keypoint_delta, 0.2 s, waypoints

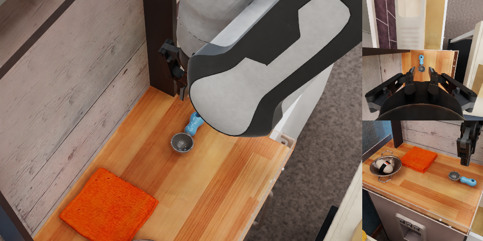R 27 663 445, -7 99 10, 87 11 -48, 40. Camera 782, 0 85 52, 100 0 0

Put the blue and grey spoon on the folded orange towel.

R498521506494499503502501499
